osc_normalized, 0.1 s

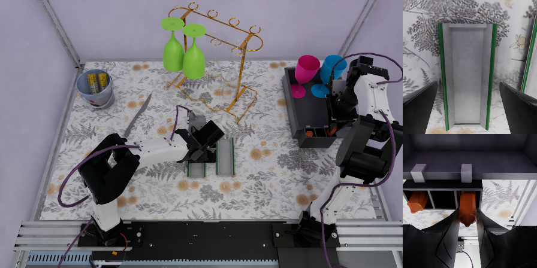R 331 -424 126, 13 0 -99, 1 -100 0, 20. L 271 38 21, 52 -1 -85, 0 -100 1, 83. Camera -173 11 945, 50 1 -86, 1 -100 -1

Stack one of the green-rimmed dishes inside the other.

[-0.004, 0.004, 0.007, -0.003, -0.004, 0.003, 0.80, 0.000, 0.000, 0.000, 0.000, 0.000, 0.000, -0.80]
